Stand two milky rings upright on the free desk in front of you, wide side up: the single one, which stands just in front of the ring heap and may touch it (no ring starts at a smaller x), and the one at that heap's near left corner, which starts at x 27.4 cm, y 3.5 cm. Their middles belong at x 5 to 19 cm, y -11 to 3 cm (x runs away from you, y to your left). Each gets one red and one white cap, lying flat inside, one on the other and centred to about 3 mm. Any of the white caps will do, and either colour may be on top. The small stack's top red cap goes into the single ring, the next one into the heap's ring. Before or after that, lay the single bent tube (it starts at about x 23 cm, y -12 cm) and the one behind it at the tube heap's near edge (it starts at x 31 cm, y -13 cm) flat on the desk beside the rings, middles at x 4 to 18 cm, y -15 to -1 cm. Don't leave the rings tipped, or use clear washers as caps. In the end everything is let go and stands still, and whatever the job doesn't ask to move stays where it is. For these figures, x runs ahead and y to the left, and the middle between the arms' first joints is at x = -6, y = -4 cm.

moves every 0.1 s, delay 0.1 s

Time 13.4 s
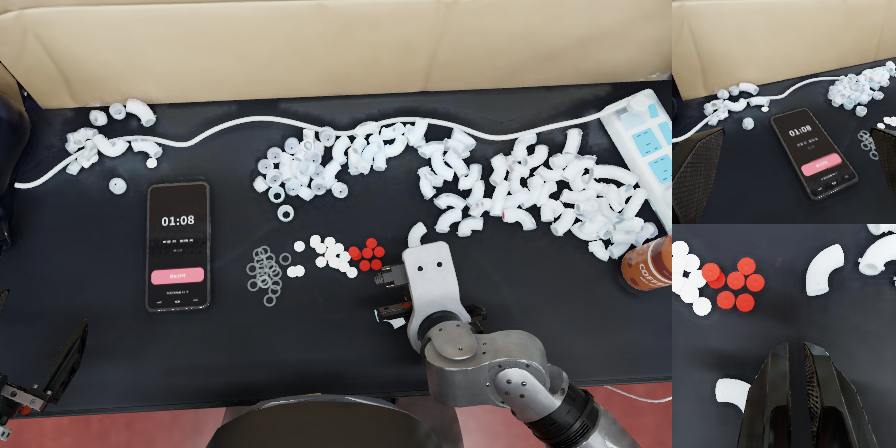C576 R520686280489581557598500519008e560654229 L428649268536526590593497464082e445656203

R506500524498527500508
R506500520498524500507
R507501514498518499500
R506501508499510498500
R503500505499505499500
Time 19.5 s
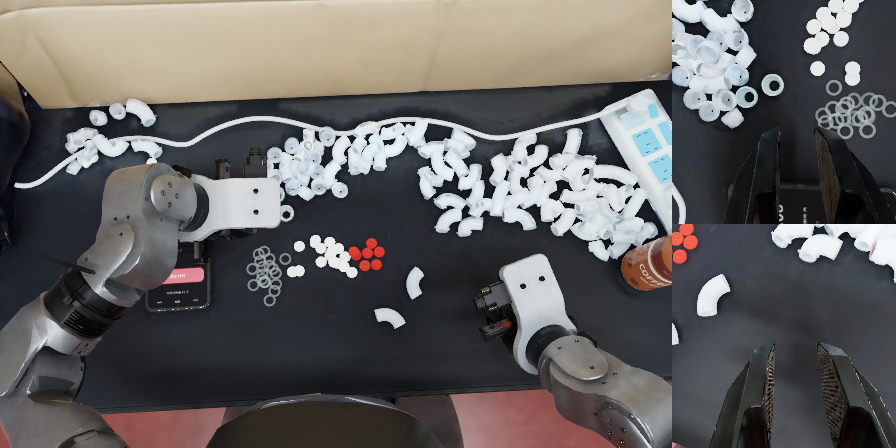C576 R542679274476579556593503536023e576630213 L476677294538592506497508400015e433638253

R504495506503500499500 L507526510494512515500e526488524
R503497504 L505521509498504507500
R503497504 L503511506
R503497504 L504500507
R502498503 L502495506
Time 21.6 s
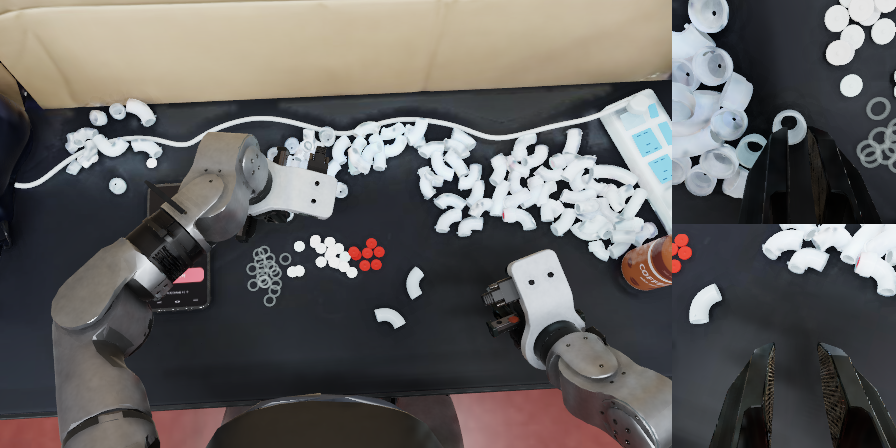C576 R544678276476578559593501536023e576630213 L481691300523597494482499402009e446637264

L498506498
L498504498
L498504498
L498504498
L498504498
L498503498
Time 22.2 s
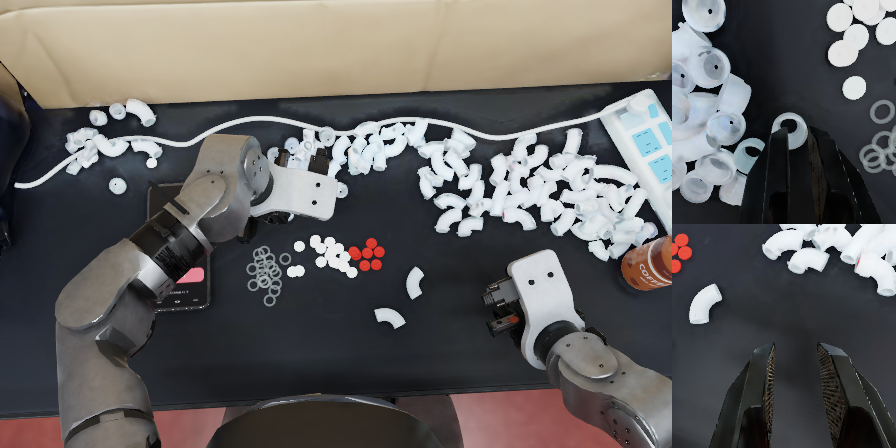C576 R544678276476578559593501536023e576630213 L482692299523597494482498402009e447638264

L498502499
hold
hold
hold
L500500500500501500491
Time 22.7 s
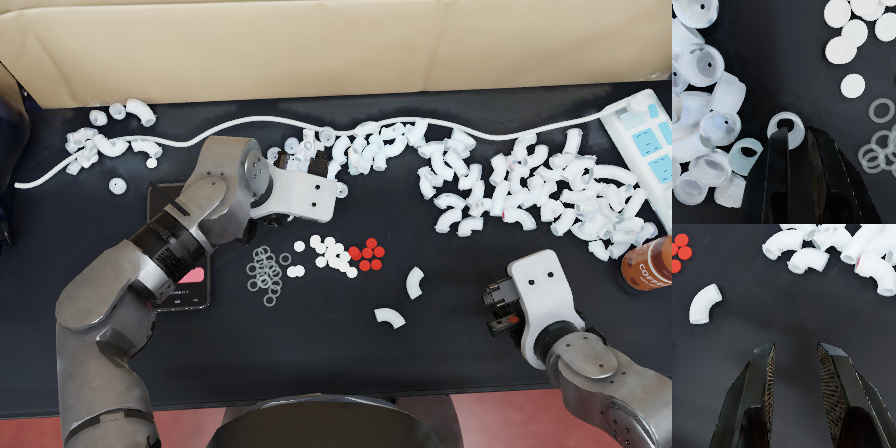C576 R544678276476578559593501536023e576630213 L481693299522597494482498402009e447638264

L500500500500500500491
L499491500
L499482500
L509484490
L519490481
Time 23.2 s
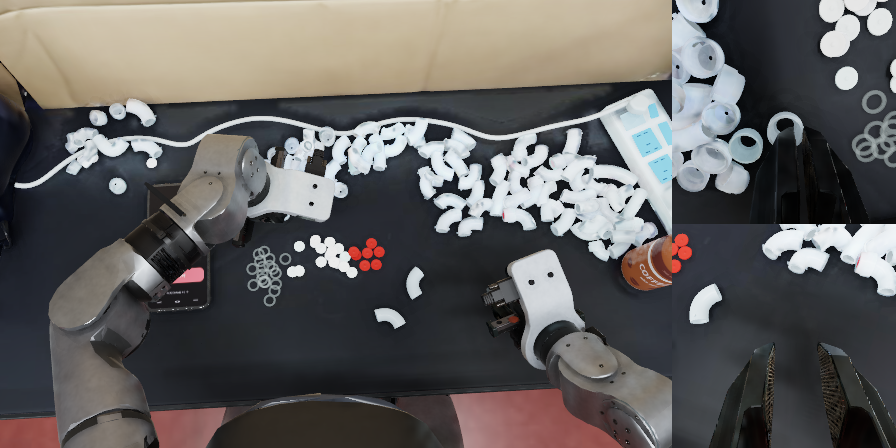C576 R544678276476578559593501536023e576630213 L481690298521598494482498402002e446637264

L531497464
L538500453
L539500451e516510500
L534500455e520508501
L523502464
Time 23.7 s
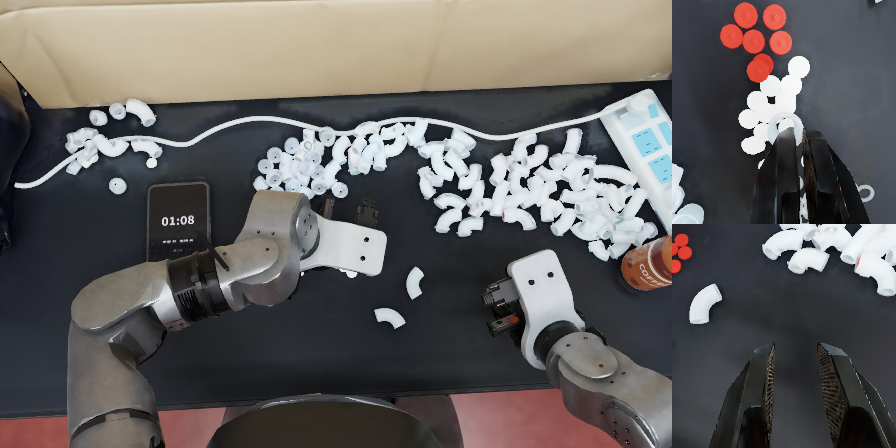C576 R544678276476578559593501536023e576630213 L495689282522597494481498402002e449641263

L517501473
L507507487
L503513495
L501512499
L501508500
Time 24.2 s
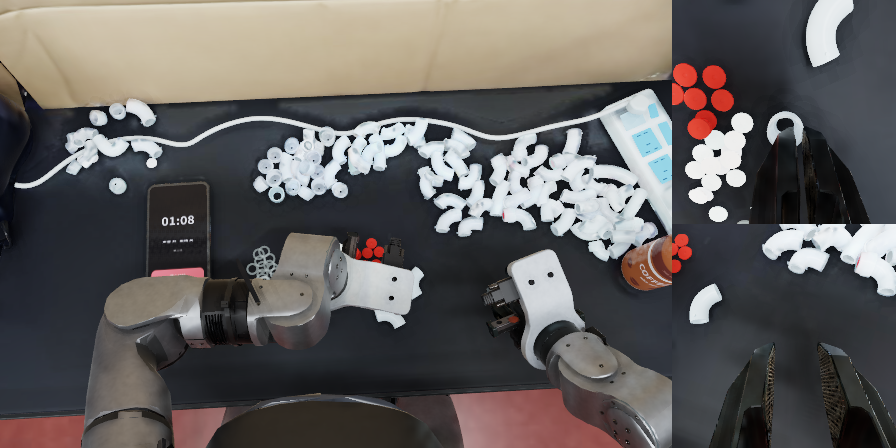C576 R544678276476578559593501536023e576630213 L501691274521598494483497402002e454644262

L502503500
L501502499
hold
L501501499
L502501498
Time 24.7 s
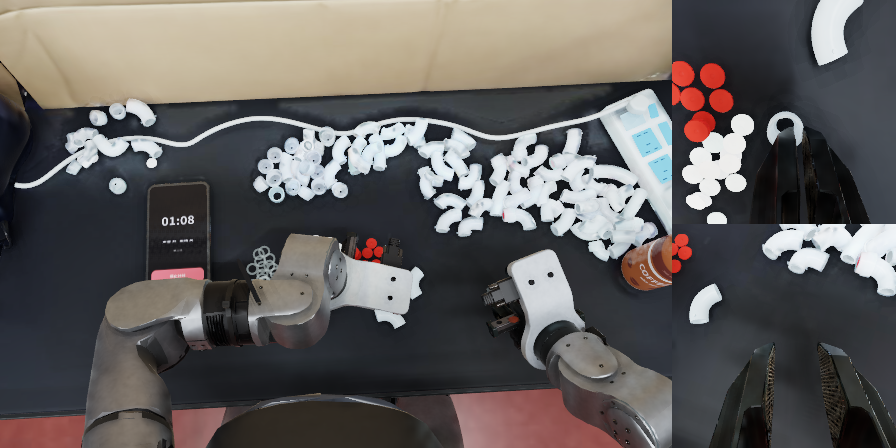C576 R544678276476578559593501536023e576630213 L501693274521598494482498402002e454645262

L502501498
hold
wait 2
L500500499499500500514
L500500499499500500508
L500490499
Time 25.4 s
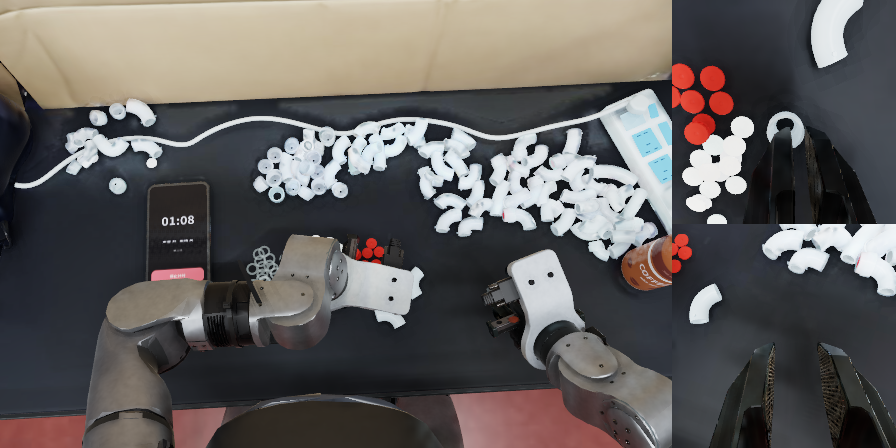C576 R544678276476578559593501536023e576630213 L501693274521598494482498402008e454645262

L500479500
L495481509
L487490518
L477496533
L471497545
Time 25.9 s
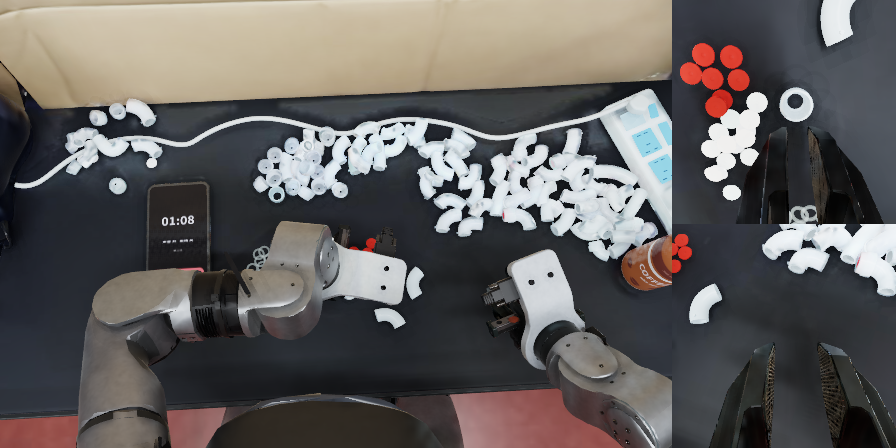C576 R544678276476578559593501536023e576630213 L497689277520598494483498402009e452641264

L467496552
L467495553501502497500
L469495549
L472495544
L480495533
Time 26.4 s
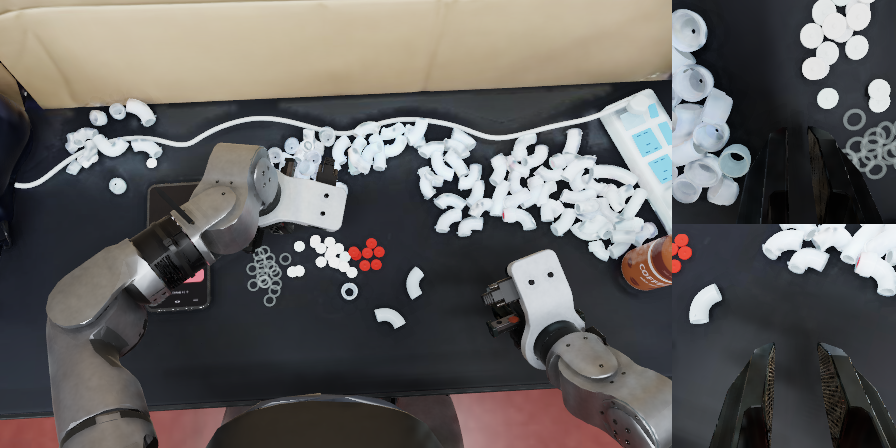C576 R544678276476578559593501536023e576630213 L482690298520598494481498402009e446636264

L486495524
L494494514
L498493509
L501493505
L503493505
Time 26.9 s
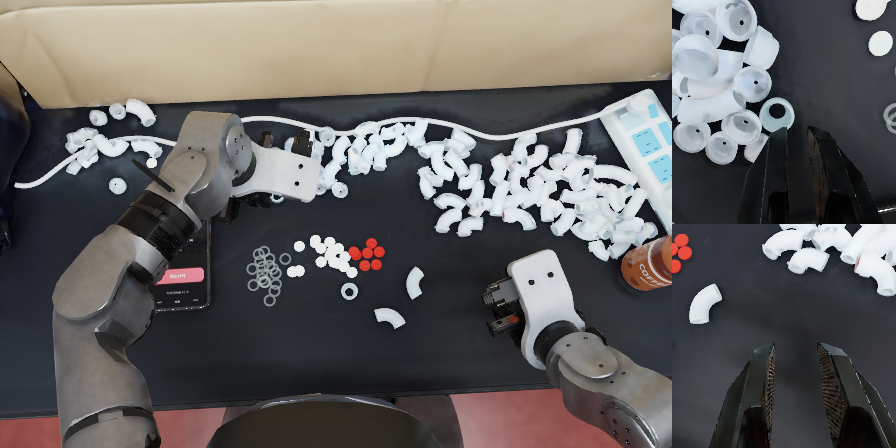C576 R544678276476578559593501536023e576630213 L476690304521598493481497402009e448634266

L503492505
L502492505
L501494503
L501497502
L500498501
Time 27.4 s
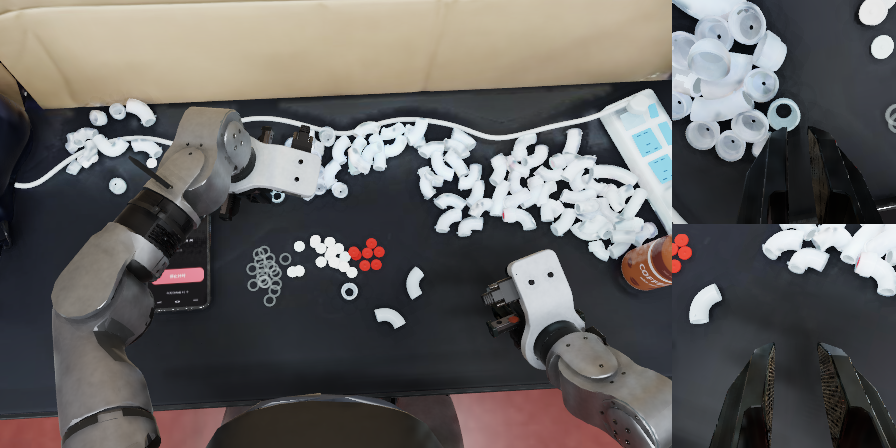C576 R544678276476578559593501536023e576630213 L477689305522597494481498402009e448634266

hold
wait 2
L501506500
L503513499
L502514499
L500513498
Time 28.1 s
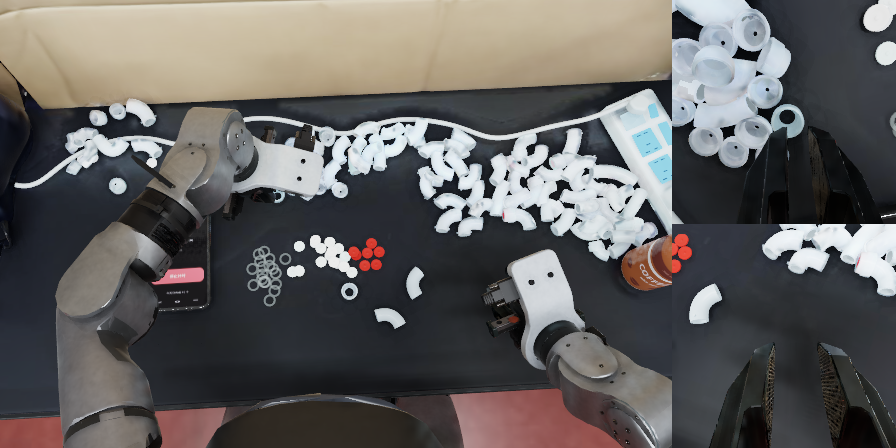C576 R544678276476578559593501536023e576630213 L478690306523597494481499402009e449634267

L498509498
L498507498
L498505498
L498505497
L499504497
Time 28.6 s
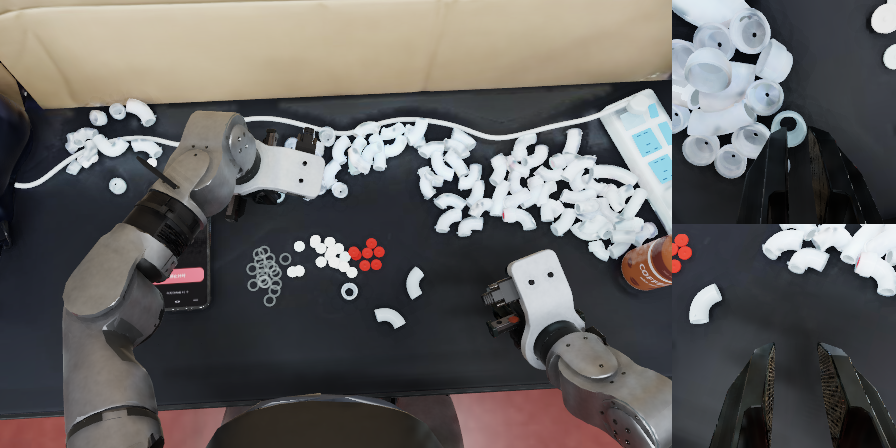C576 R544678276476578559593501536023e576630213 L478692306523597494482499402009e449635267

L499504497
L498503499
L498502499
L499501500
hold
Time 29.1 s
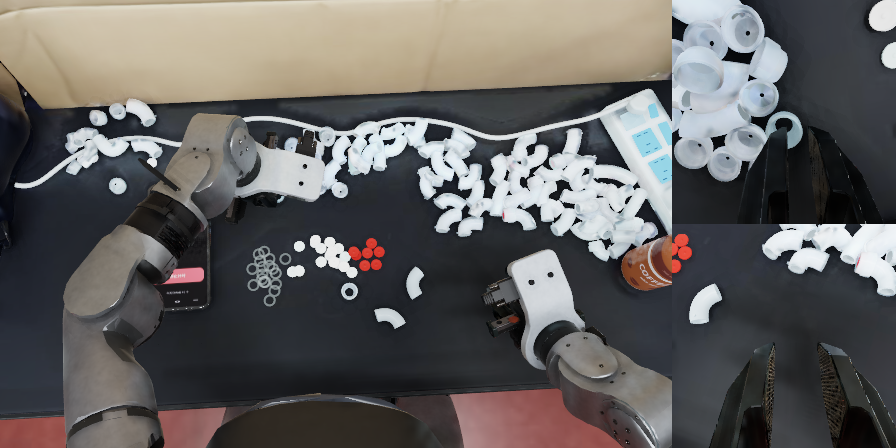C576 R544678276476578559593501536023e576630213 L478693305523597494482498402009e449635266

hold
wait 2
L500500500500500500490
L500500500500500500490
L500491500
L500482500
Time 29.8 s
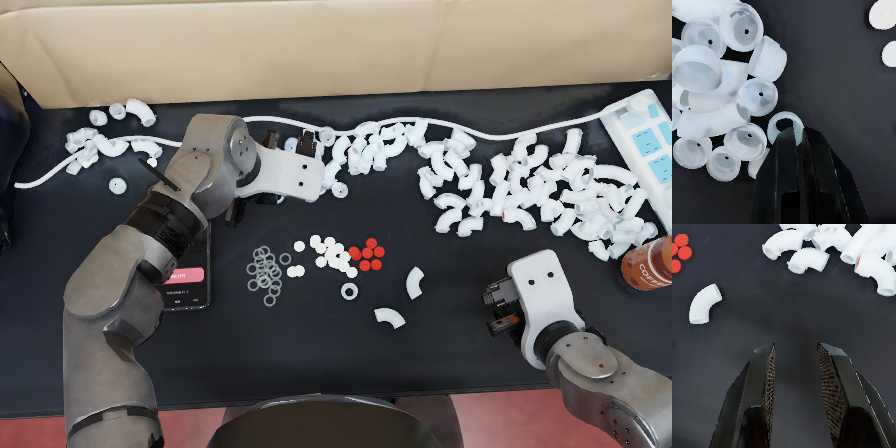C576 R544678276476578559593501536023e576630213 L478693305522597494482498402002e449635266

L507484488
L515491476
L525497456
L532498443
L532498441
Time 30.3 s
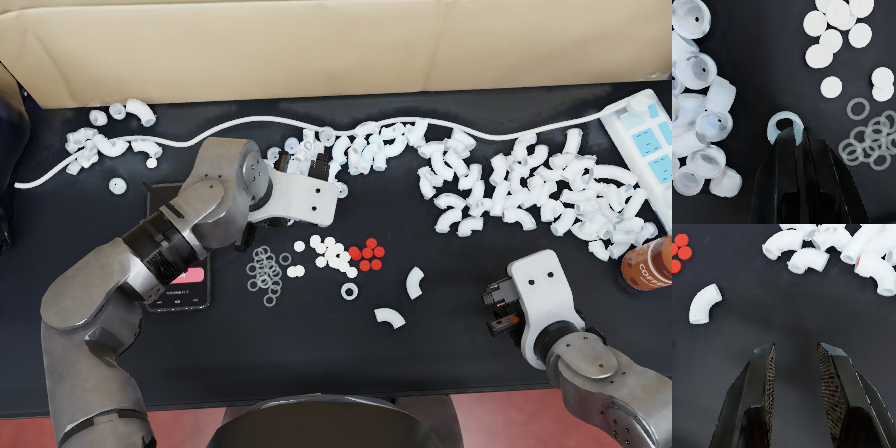C576 R544678276476578559593501536023e576630213 L483689294522597493481497402002e445636264

L529498444
L521499458
L513499470
L505506485
L502512493
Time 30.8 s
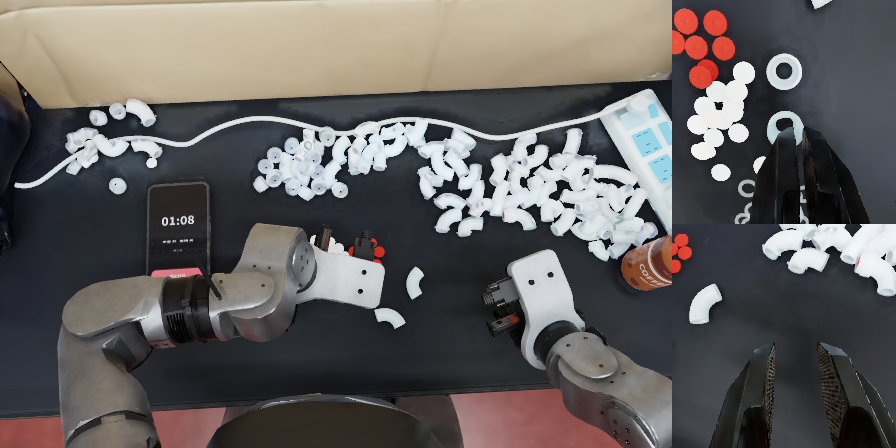C576 R544678276476578559593501536023e576630213 L494689275522597493481498402002e446642261

L500512498
L501508500
L501504500
hold
hold
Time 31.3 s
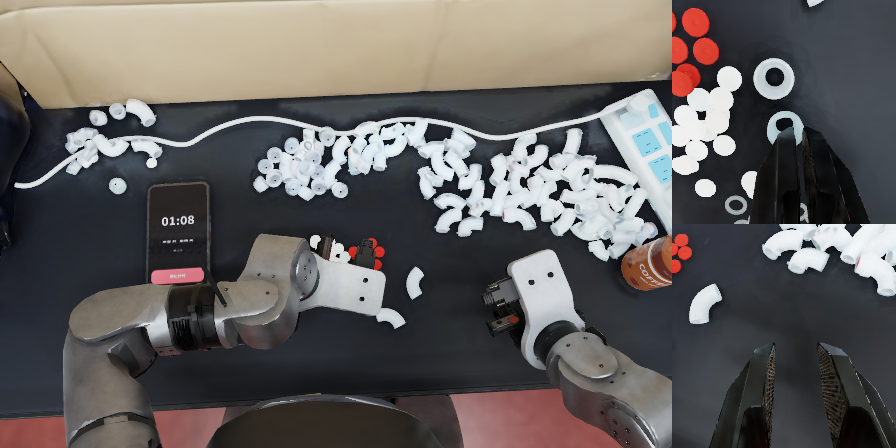C576 R544678276476578559593501536023e576630213 L494693274522597494481498402002e447644260

hold
L500500499500500500514
L500500499499499500508
L500490499
L501480499
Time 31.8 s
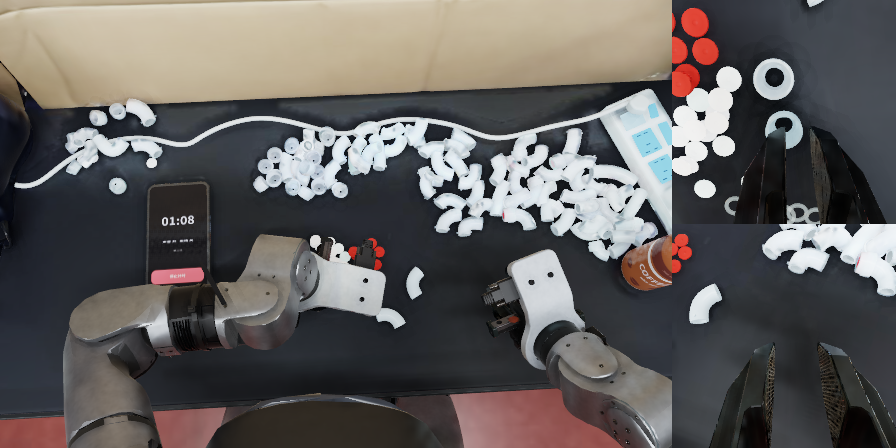C576 R544678276476578559593501536023e576630213 L494693274522597494482498402010e447644260

L496483511
L489494521
L483502534499500500510
L482502542500501499510
L485501536500501499508
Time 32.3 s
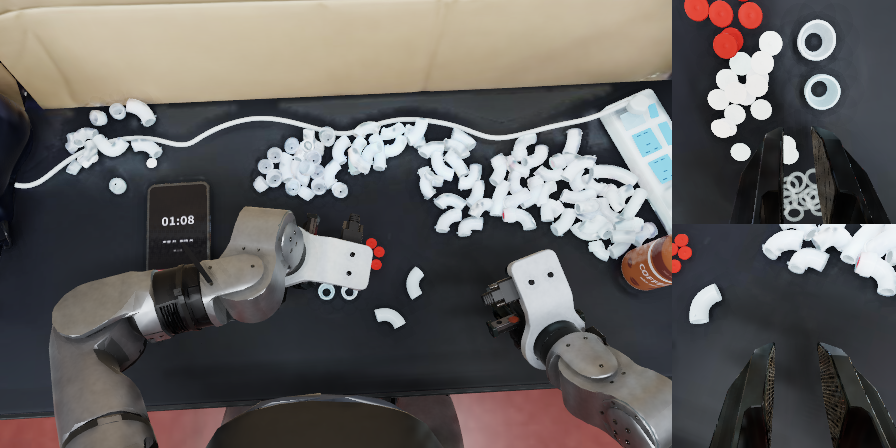C576 R544678276476578559593501536023e576630213 L489690282521598494482498402016e445640261

L489500527
L495505515
L498511508
L501510504
L500507503
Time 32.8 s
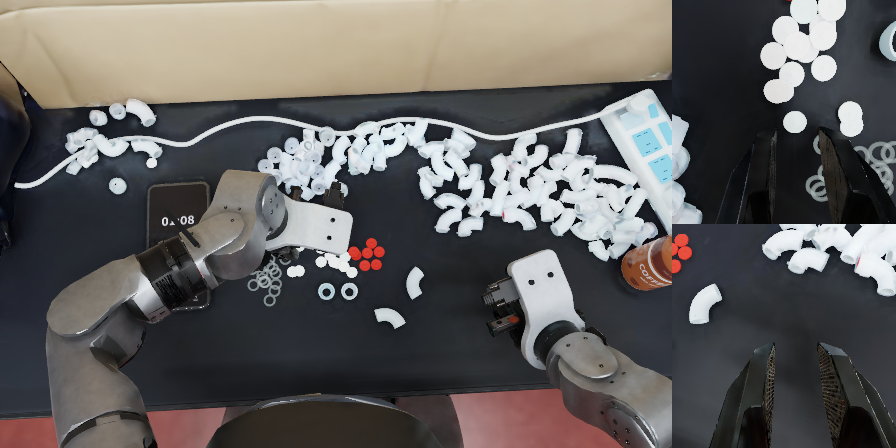C576 R544678276476578559593501536023e576630213 L485694290521598494481498402021e444639262

L500503503
L500503501
L499502500
L499502499
L499502499
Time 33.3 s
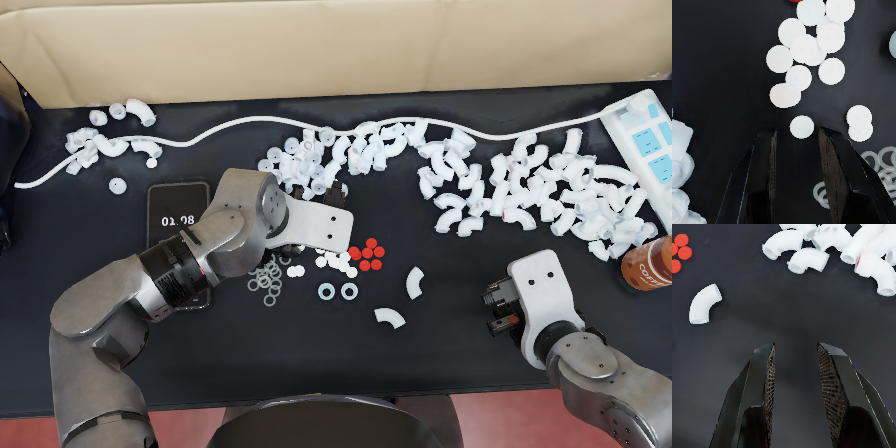C576 R544678276476578559593501536023e576630213 L486694291522597494480498402021e445640262

L499502499
L499503499
L499503499
L498503499
L499502499
L499502499
L499503499
L499503499
L499503499499498500485
L499503499499499500485
L498490497498499500494
L498478496
L506479488
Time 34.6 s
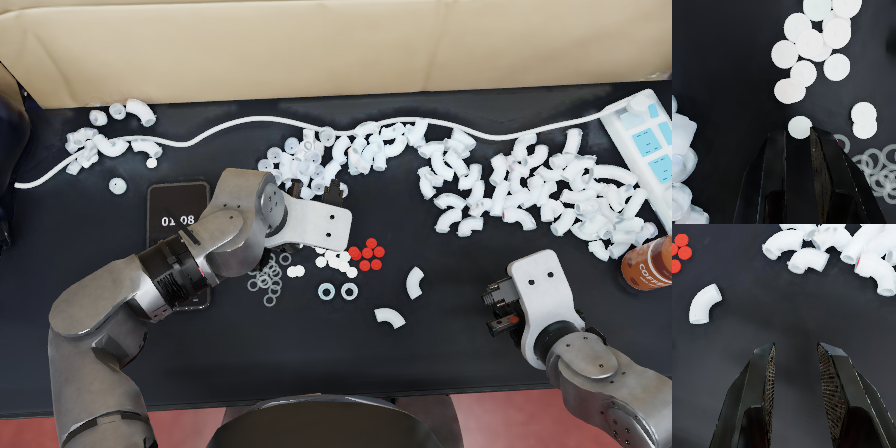C576 R544678276476578559593501536023e576630213 L485693291521598495481499402011e445640262

L515487481
L520495470
L522498464
L517498471
L511498479
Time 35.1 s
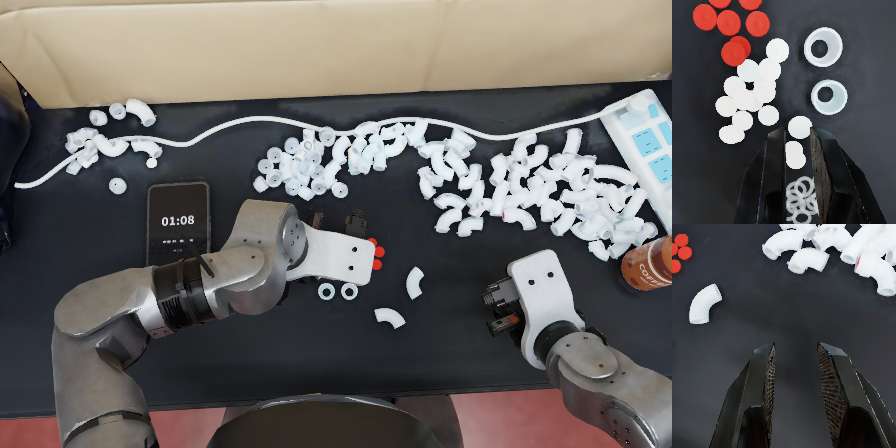C576 R544678276476578559593501536023e576630213 L492689280522597493481497402011e446641262

L505502490
L502505496
L500504500
L499501501
L500500501
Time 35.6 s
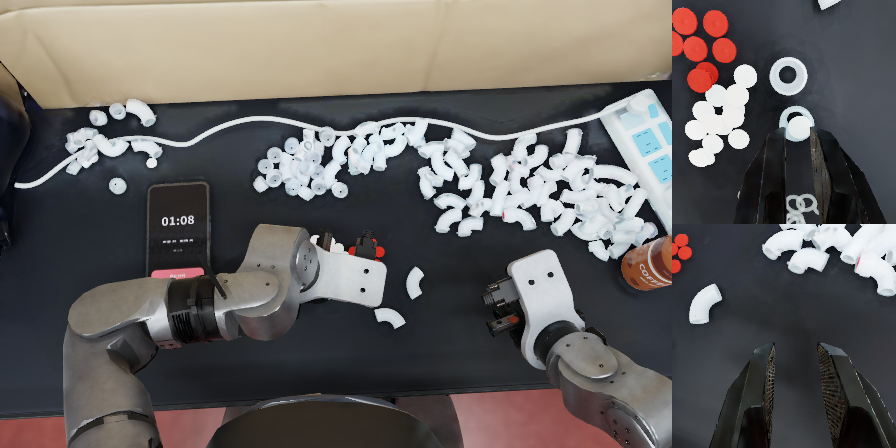C576 R544678276476578559593501536023e576630213 L494691276522597493482498402011e447643261

hold
L501499502
L501499502
L501499502
L501499502
L500498501500500500514
L500498501500500500511
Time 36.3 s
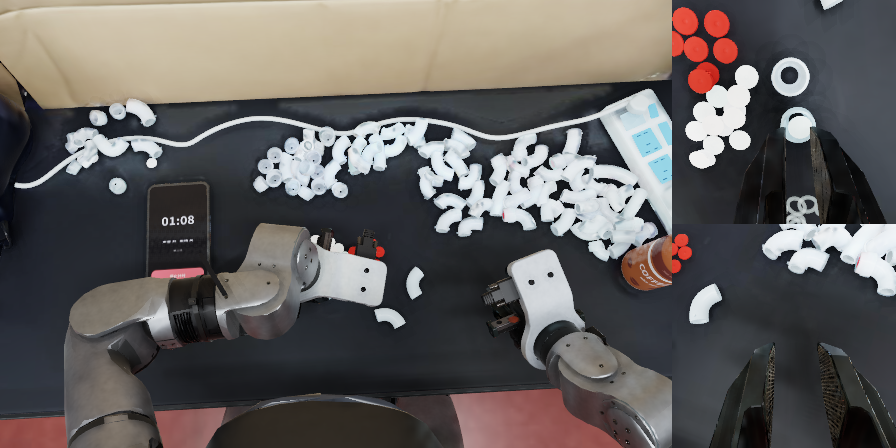C576 R544678276476578559593501536023e576630213 L494691276522597493482497402013e447643261

L500495501500500500506
L500492502
L491494509500496500500
L482497516500492500500
L480499518499490499500
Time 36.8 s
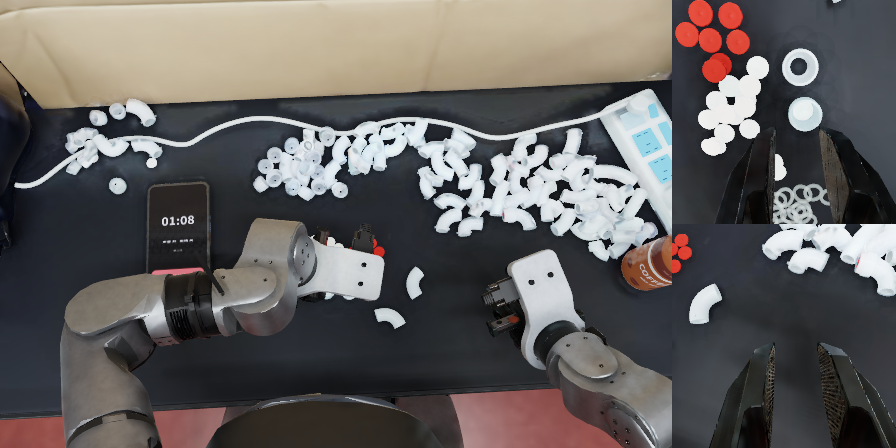C576 R544678276476578559593501536023e576630213 L492689278521598496485499401022e447642261

L483501515499491499500
L491507508499495499500
L496514503
L499513501
L499508501
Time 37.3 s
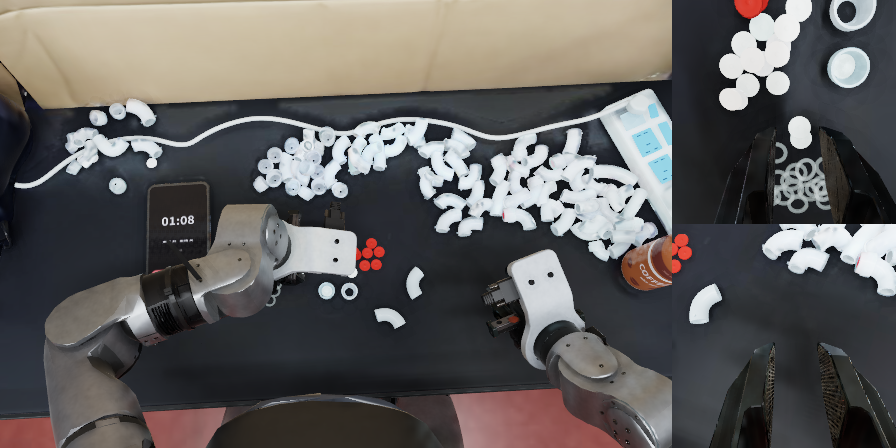C576 R544678276476578559593501536023e576630213 L486692283522598497493498400022e443642259

L500503500
L500501499
L501501499
hold
L500501499499499499485
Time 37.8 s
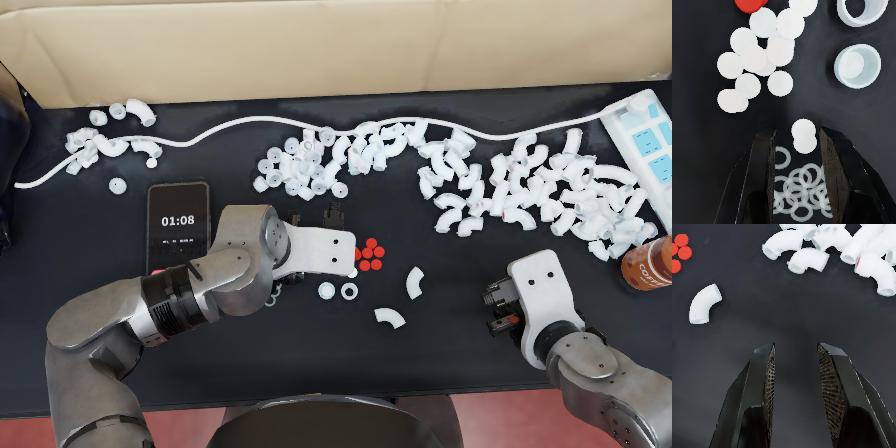C576 R544678276476578559593501536023e576630213 L486694283522598497493499400022e443642259

L500500499499500499485
L500489499499500499494
L500479500
L511482495500502500500
L521492490500504500500
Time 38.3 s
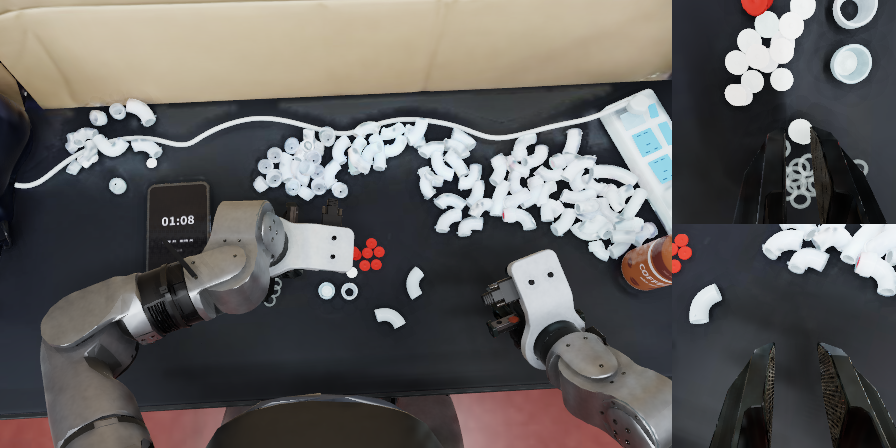C576 R544678276476578559593501536023e576630213 L486690283523597497493498400011e443641260

L530500484500507501490
L534501484501508501490
L528501488502507501490
L518501493501504502490
L507504499502502502490
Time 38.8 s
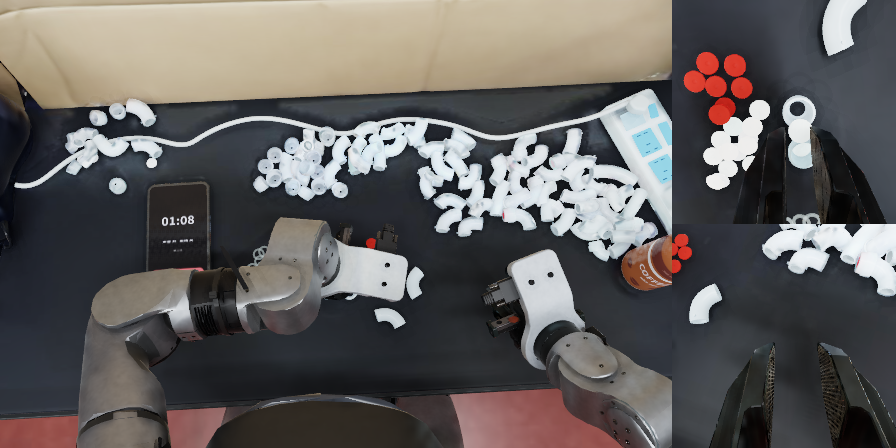C576 R544678276476578559593501536023e576630213 L500689276523597492483496402011e453642263

L503506501
L500505503
L500503502
hold
hold
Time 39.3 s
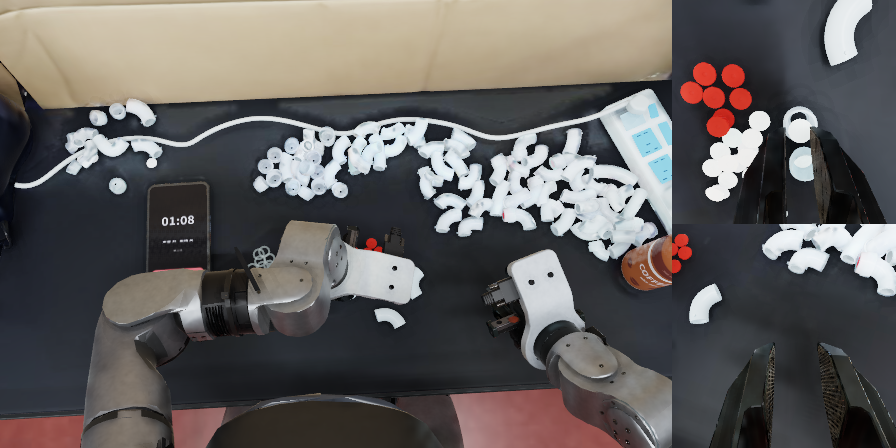C576 R544678276476578559593501536023e576630213 L501690276522597493482497402011e454643263

hold
L501501500
L502501499
hold
hold
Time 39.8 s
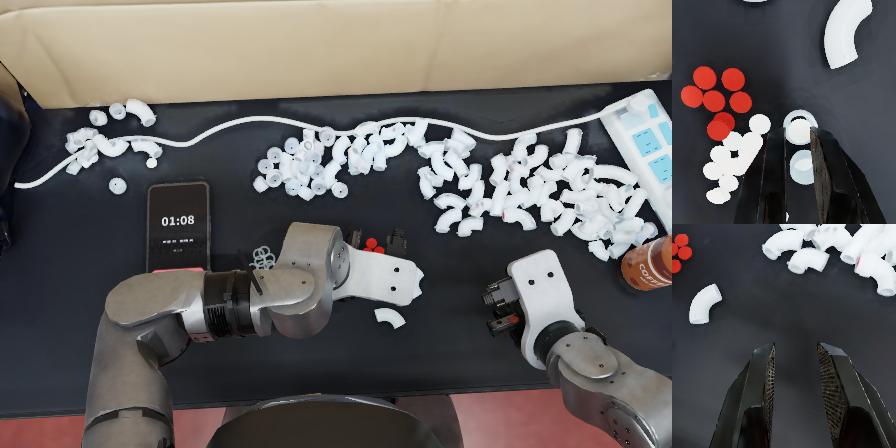C576 R544678276476578559593501536023e576630213 L502690276522597494481498402011e455643263

L500500500500499500514
L500500500500499500511
L500497500500500500508
L500493501
L502495515
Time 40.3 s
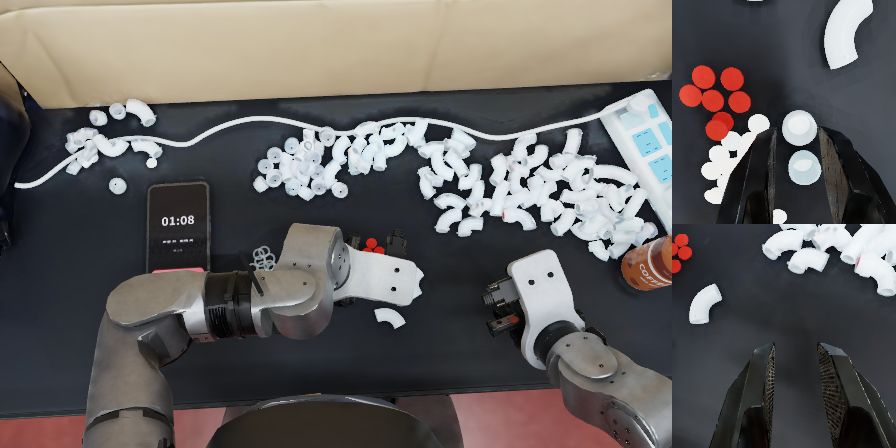C576 R544678276476578559593501536023e576630213 L502690276522597494482498402022e455643263

L504498529
L504501533
L504501530
L503504517
L502507508
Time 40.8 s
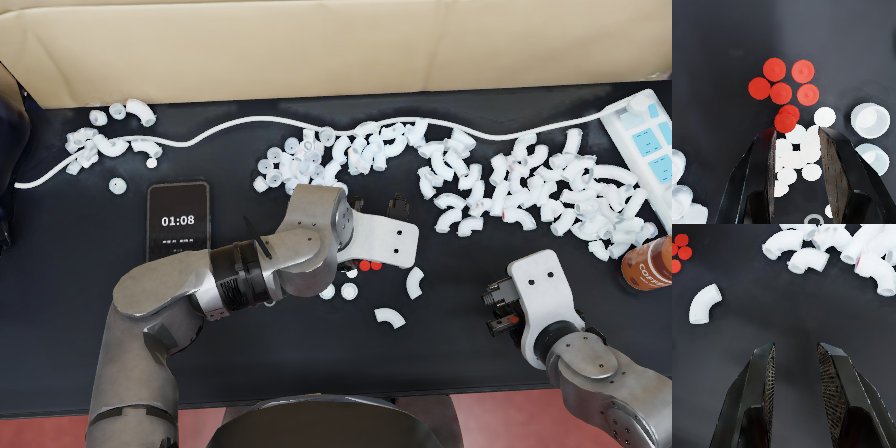C576 R544678276476578559593501536023e576630213 L503691287521598495482499402022e458640266

L502505502
L501504502
L502501501
hold
L502499499
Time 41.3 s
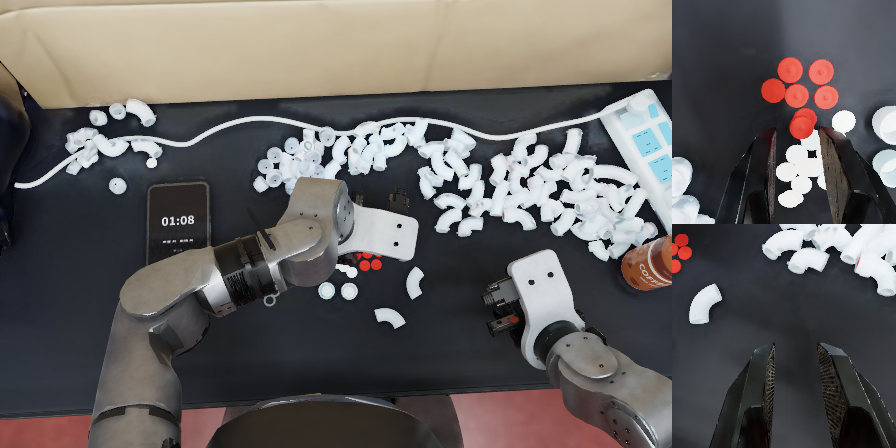C576 R544678276476578559593501536023e576630213 L503693289521598495481499402022e459641265

L502498499
L502498499
L502499499
hold
hold
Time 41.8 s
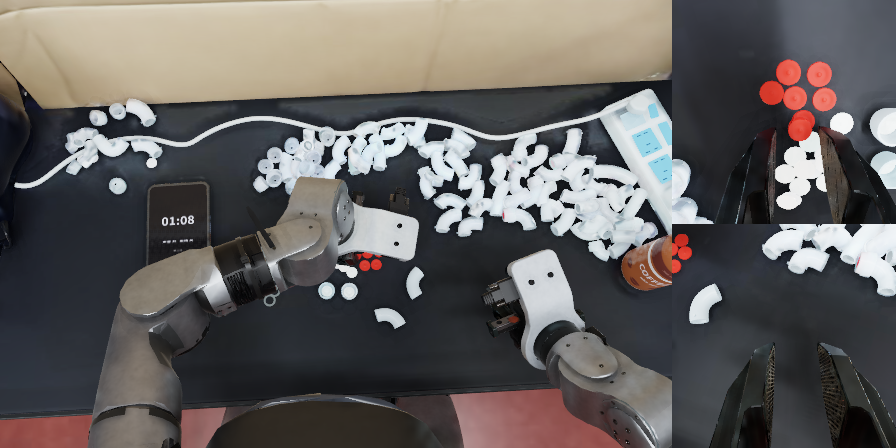C576 R544678276476578559593501536023e576630213 L503693288522597494481498402022e459641265

hold
L500498501
L499498501
L499498501
hold
L499499501500500500485
L499499500500500500485
L499492500500500500493
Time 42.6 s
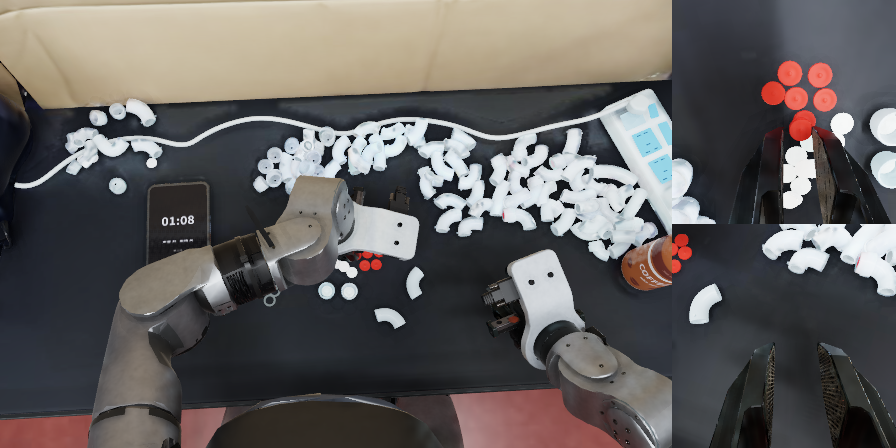C576 R544678276476578559593501536023e576630213 L503693289522597494481498402012e459640266

L500485500
L499488492
L498495482
L497500473
L496502468
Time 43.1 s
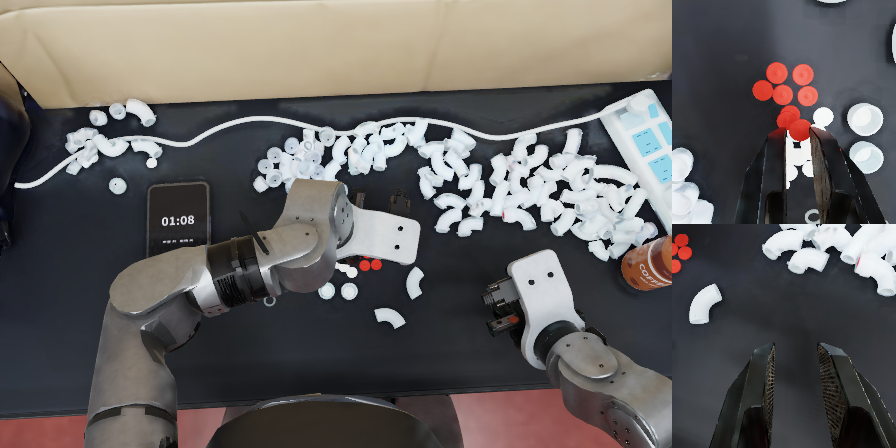C576 R544678276476578559593501536023e576630213 L503688285523597494481498402011e457639266

L496501475
L496501482
L497505491
L498508496
L498507500
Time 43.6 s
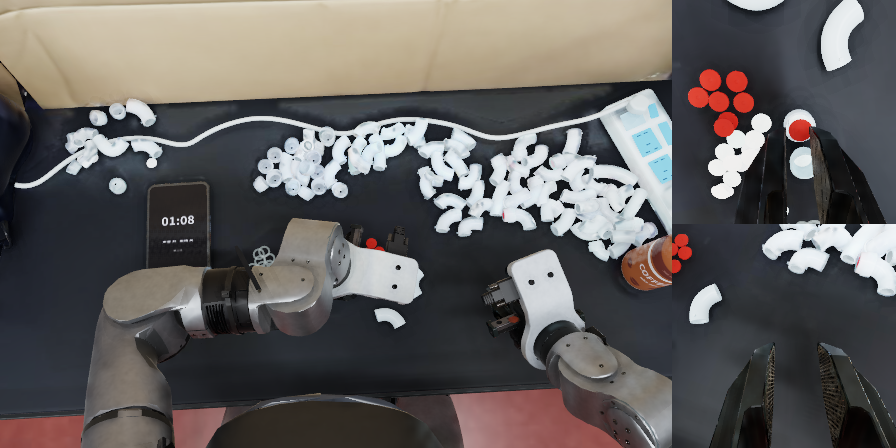C576 R544678276476578559593501536023e576630213 L502689276523597493481497402011e455642264

L499505500
L499503500
L499503500
L499503500
L499503500
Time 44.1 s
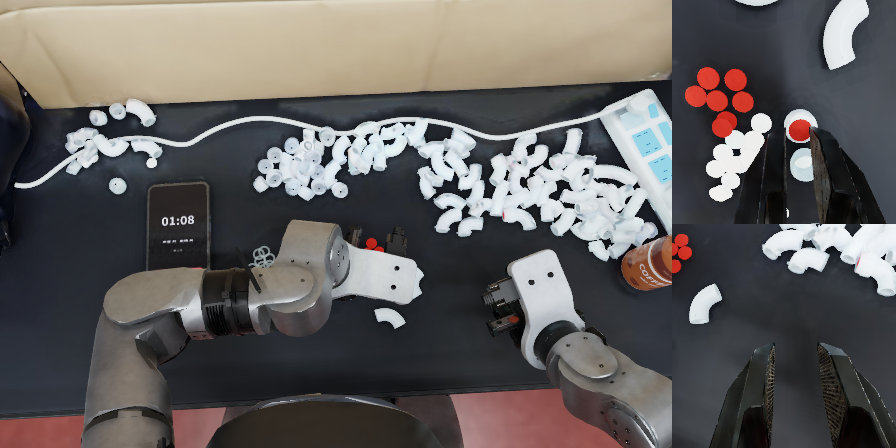C576 R544678276476578559593501536023e576630213 L502690276522597493481497402011e455642264

L499502500
hold
hold
hold
L500500500500500500514
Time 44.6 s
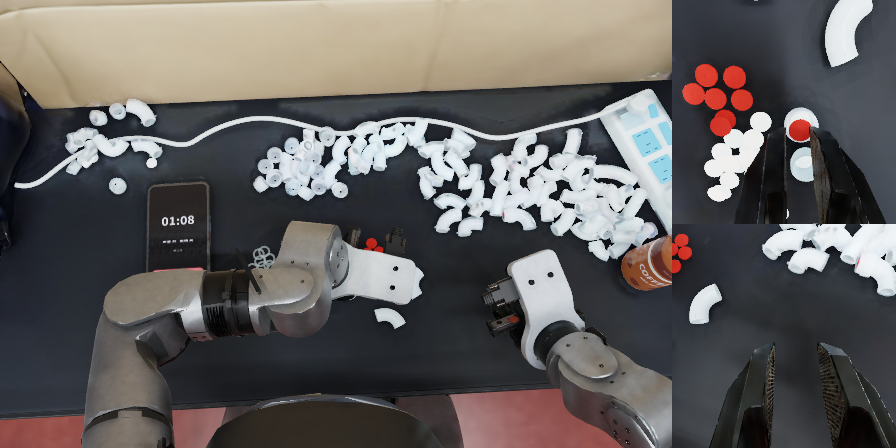C576 R544678276476578559593501536023e576630213 L502690276522597494482498402011e455643263

L500500500500500500511
L500497499500500500506
L500495500
L502497514500493500500
L505499529500485500500
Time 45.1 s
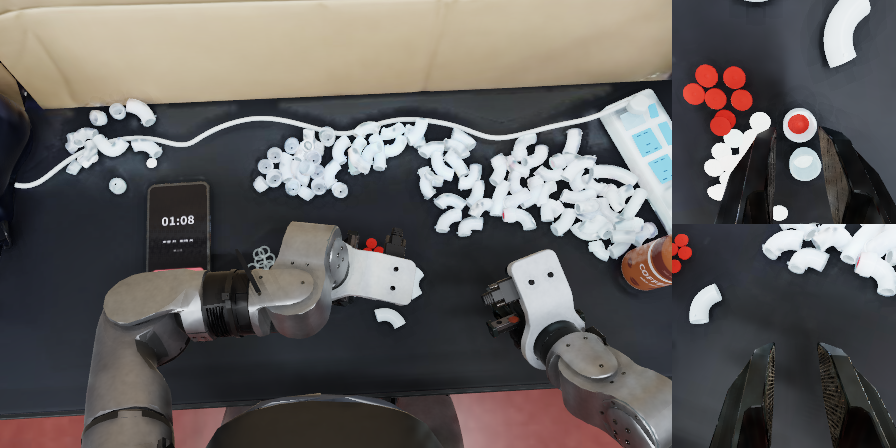C576 R544678276476578559593501536023e576630213 L502690277522597494482498402022e455643264

L505500535500482500500
L503500533500484500500
L501504520500491500500
L501509509500496500500
L502507503
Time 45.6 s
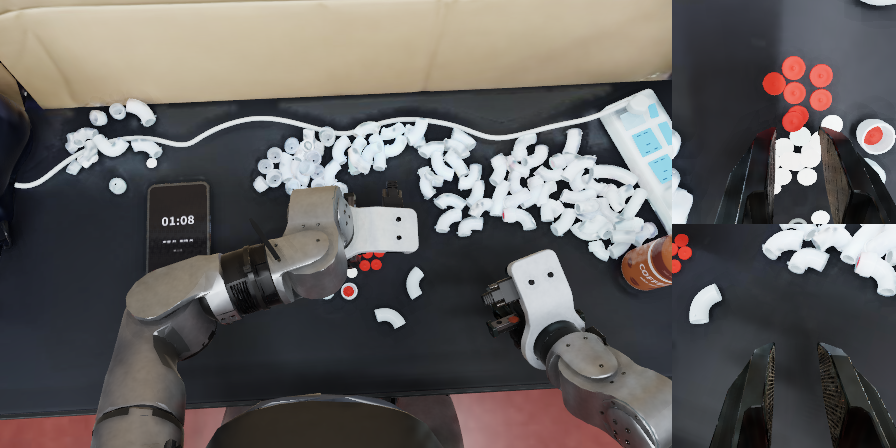C576 R544678276476578559593501536023e576630213 L503691288521598499502499400022e460642265

L501505502
L501501502
hold
L502499499
L502499499
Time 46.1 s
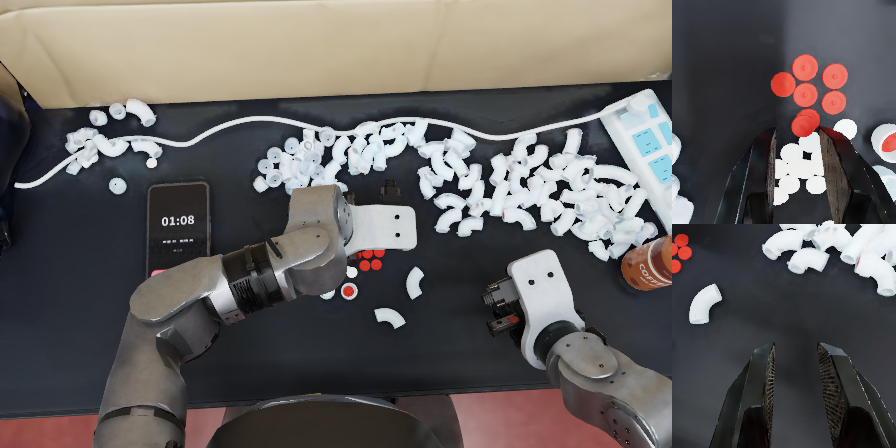C576 R544678276476578559593501536023e576630213 L503693289521598500502499400022e461643264

L502499499
hold
hold
hold
hold
L500499500500500499485
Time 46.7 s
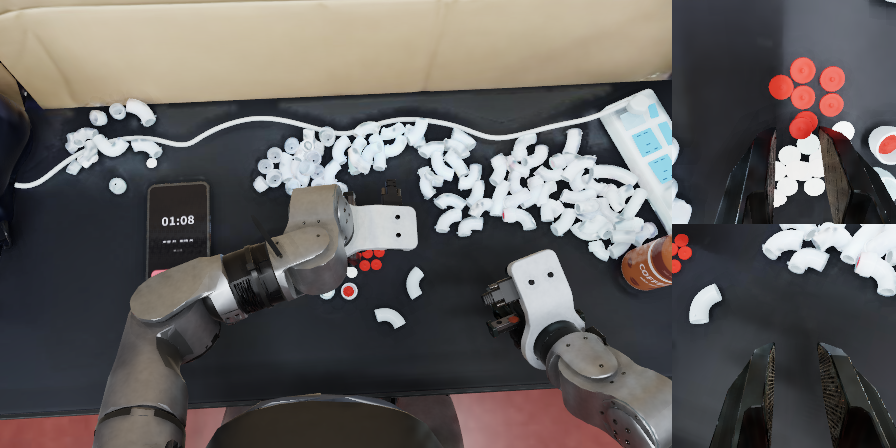C576 R544678276476578559593501536023e576630213 L503693289522598499503498400022e461643264

L500500500500500499485
L501491500500500500494
L500483499
L493486491500504500500
L486495482499508500500
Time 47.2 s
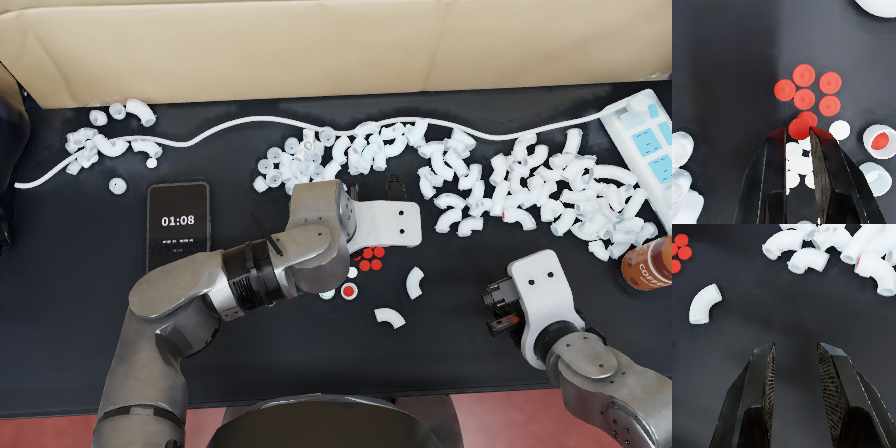C576 R544678276476578559593501536023e576630213 L503689289523597500502499400011e460641265

L481500473499512500490
L480500467499515500490
L483500471500514500490
L489500478500511500490
L496503488500506500490
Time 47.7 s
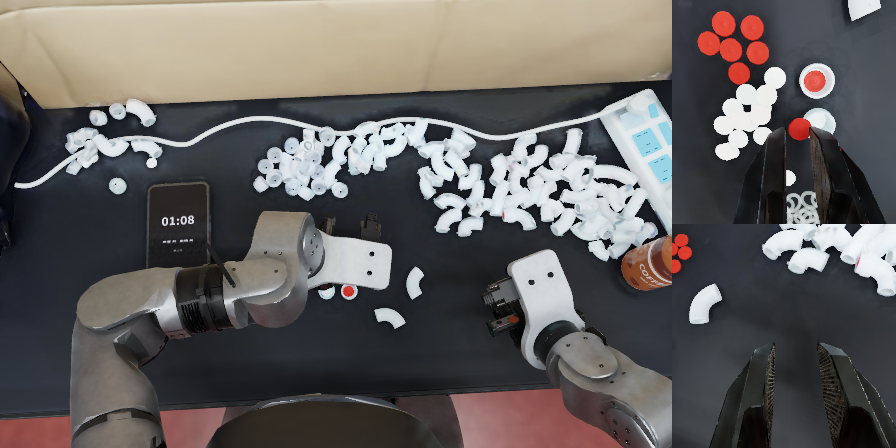C576 R544678276476578559593501536023e576630213 L495689278522597495485498401011e449641263

L497507495
L498506499
L498504501
L498502501
L498502501
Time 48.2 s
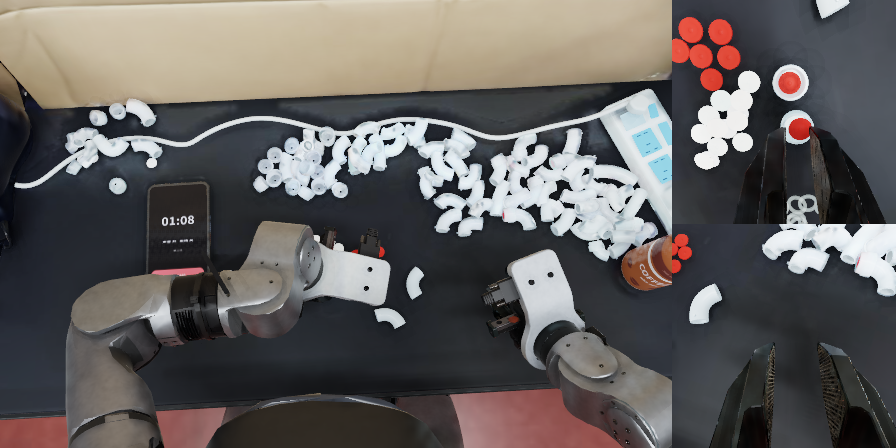C576 R544678276476578559593501536023e576630213 L495690276522597493481497402011e448642262

L498502501
L498502501
L498501501
hold
hold
